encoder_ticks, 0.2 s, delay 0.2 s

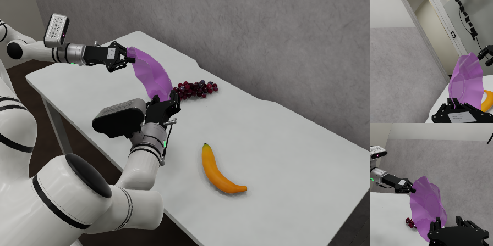R joints 8 67 21 88 -133 -52 -18, 362 -182 280, 73 68 -10, 65 -64 40, 40. L joints -21 -83 158 91 -69 36 48, 405 25 274, 69 -73 -3, -66 -60 -46, 5. Camera 16 -672 737, 47 57 -67, 77 -64 0
2142,2812,2291,3051,536,1460,1846,40,1807,1102,3843,3086,1268,2459,2592,5

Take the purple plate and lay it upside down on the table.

2165,2838,2304,3048,552,1495,1838,37,1807,1102,3843,3086,1268,2459,2592,0
